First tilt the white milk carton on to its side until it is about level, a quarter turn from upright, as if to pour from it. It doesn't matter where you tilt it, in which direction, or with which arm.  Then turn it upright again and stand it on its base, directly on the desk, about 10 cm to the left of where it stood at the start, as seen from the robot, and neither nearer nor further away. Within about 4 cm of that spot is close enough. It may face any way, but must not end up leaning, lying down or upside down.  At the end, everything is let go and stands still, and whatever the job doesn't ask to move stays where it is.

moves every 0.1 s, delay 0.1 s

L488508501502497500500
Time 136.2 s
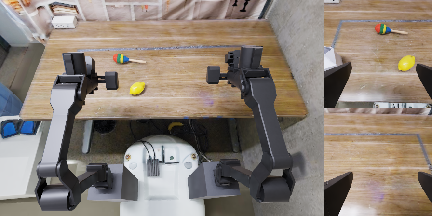C562 R560643366499562578600497504087 L434645360500568573600500501087

L477515502503493500500
L463526503505489500500
L455531503507487500500
L450537504507486500500
L451536505507487501500
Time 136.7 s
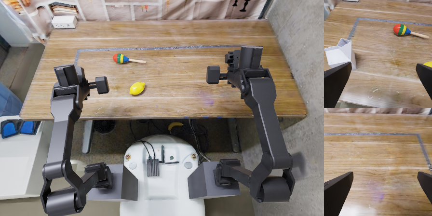C562 R560643366499562578600497504086 L418657361487563577598500518087

L453538506507489502500
L454539507507490502500
L457542508507491502500
L459544509506492502500
L468542510506494502500
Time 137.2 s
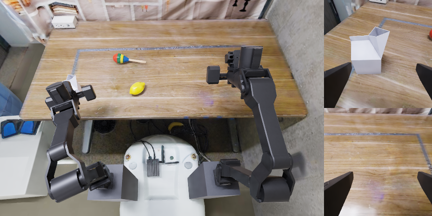C562 R560643366499562578600497504086 L395677363470553579593500536087

L476538510505497502500
L486530510504499502500
L492522508503500501500
L497511505
L500503502
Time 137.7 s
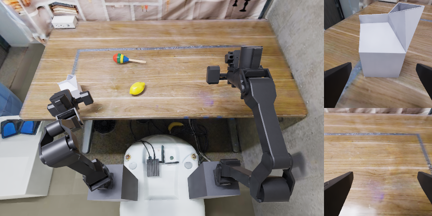C562 R560643366499562578600497504086 L386693367465547581592500540087

hold
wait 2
L496502508
L490505515
L489508521
L490511523
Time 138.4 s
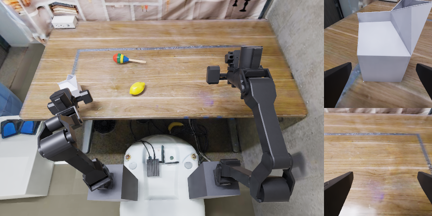C562 R560643366499562578600497504086 L384695371465547581592499540087

L492510521
L493509517
L495506512
L497503509
L498501505500501501495
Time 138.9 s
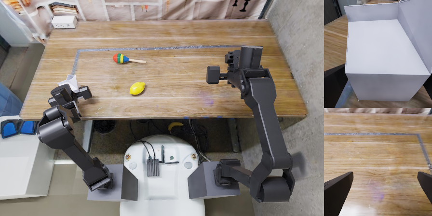C562 R560643366499563578600497504086 L381700379466547581592500539087

L499500502500501500495
L500500501500500500490
L501500500500500500490
L500500500500500500495
L501500501500500500490
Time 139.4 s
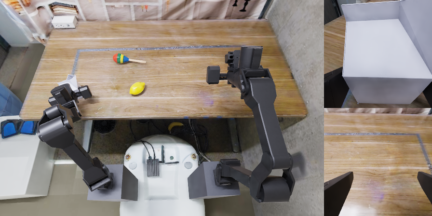C562 R560643366499563578600497504086 L380700380466547581592500539074

L500499501500500500495
L500499501501500500495
L500499500501500500490
L500499500500500500495
L500501500499500500495
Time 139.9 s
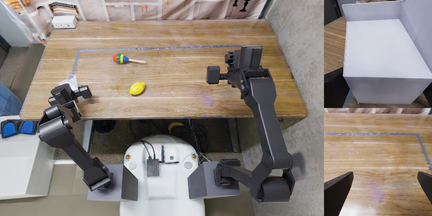C562 R560643366499563578600497504086 L380700380466547581592500539072

L501499501500500500495
L500490500500500500505
L500480500
L499469501500503506500
L498464501499506512500
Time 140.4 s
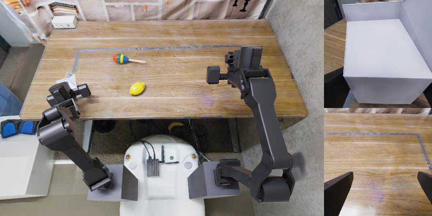C562 R560643366499563578600497504086 L380695380466547581592501539072

L495460501496509522500
L493460501495511529500
L491464500494514539500
L489468500492515546500
L487475500490514549500
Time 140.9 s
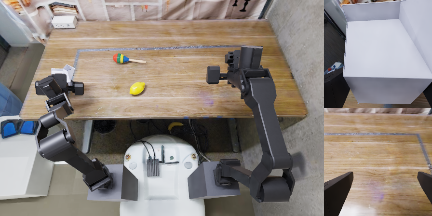C562 R560643366499563578600497504086 L376677380462537585586547518072

L485479500490512549500
L485485500490510550500
L486490501490508551500
L489496500491506541500
L491498500494504531500
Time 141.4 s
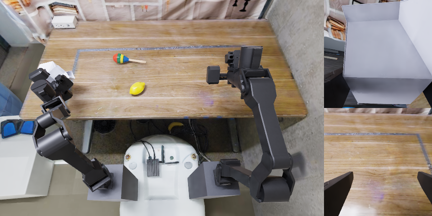C562 R560643366499563578600497504086 L370668381456518588521597491072

L496499501497502515500
L499500500499500505500
hold
hold
hold
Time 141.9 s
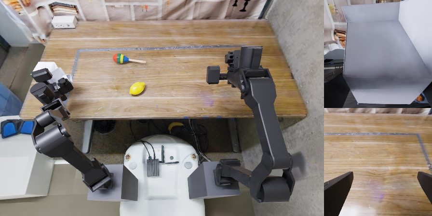C562 R560643366499563578600497504086 L368668381456513589502599486072

hold
L497500500502499491500
L495501501504498481500
L490502500507495466500
L488504499509494457500
L485508500510491452500
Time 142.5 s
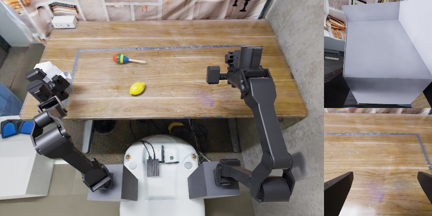C562 R560643366499563578600497504086 L365669381456521588534594494072

L485512500510489453500
L486520499510487453500
L487524499510486453500
L489530500509487457500
L491533500508487461500
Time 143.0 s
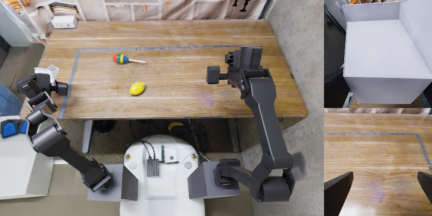C562 R560643366499563578600497504086 L358678380461539583589538524072

L494536500506489470500
L497536500504492477500
L499530500502496489500
L500525500501499496500
L500518500
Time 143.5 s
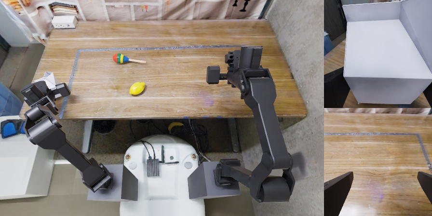C562 R560643366499563578600497504086 L356695379466547581592498539072

L500513500
L500508500
L500505500
L500502501
hold
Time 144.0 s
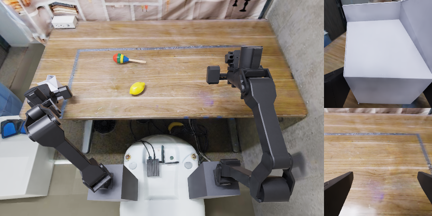C562 R560643366499563578600497504086 L356700379466547581592499539072

hold
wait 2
L500500500500500500514
L500500500500500500514
L500500500500500500510
hold
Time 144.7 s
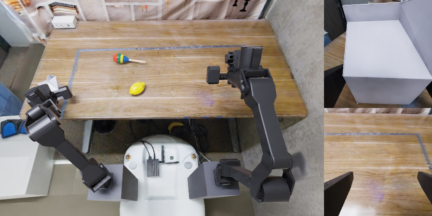C562 R560643366499563578600497504086 L356700379466547581592499539087

hold
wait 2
L503497493
L506494486
L510486476
L512480470
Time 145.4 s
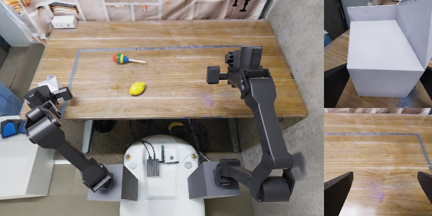C562 R560643366499563578600497504086 L358698376466547582592498539086

L513474470
L511468473
L507468482
L505473490
L502485496
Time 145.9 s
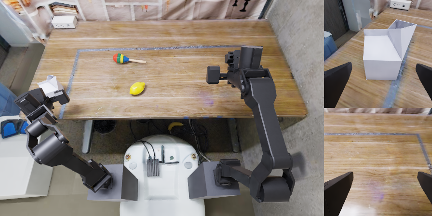C562 R560643366499563578600497504086 L363684364466547582592498539086

L500494499
hold
hold
hold
hold
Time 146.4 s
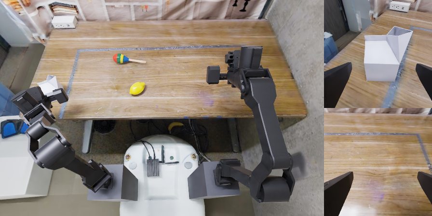C562 R560643366499563578600497504086 L363681363466547582592498539086

hold
hold
hold
hold
hold
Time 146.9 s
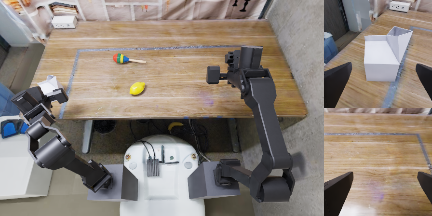C562 R560643366499563578600497504086 L363681363466547582592498539086

hold
hold
hold
hold
hold
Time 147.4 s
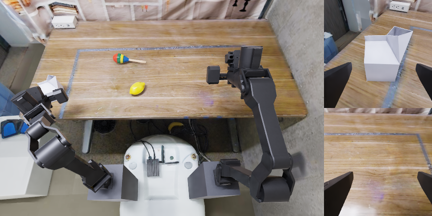C562 R560643366499563578600497504086 L363681363466547582592498539086

done
